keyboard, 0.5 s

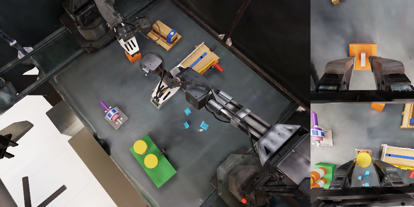R 21 670 266, -26 94 22, 66 1 75, 46. L -115 748 486, 17 98 11, 51 1 -86, 25. Camera 793, -1 96 29, 100 1 0

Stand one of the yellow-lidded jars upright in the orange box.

R> a1 r1 w1 z22 L> x25
